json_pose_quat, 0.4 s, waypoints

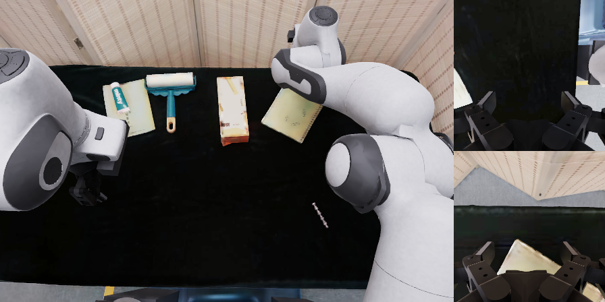R 795 -196 19, 18 1 -98, 7 -100 0, 85. L 317 255 289, -6 1 -100, -100 0 6, 85. Camera 152 -9 867, 38 3 -92, 7 -100 -1
{"right": {"position": [0.795, -0.196, 0.019], "rotation": [0.002, -0.995, -0.035, -0.092], "gripper": 0.085}, "left": {"position": [0.317, 0.255, 0.289], "rotation": [0.020, 0.707, -0.706, -0.024], "gripper": 0.085}}

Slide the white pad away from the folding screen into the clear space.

{"right": {"position": [0.768, -0.206, 0.011], "rotation": [0.002, -0.996, -0.023, -0.084]}}
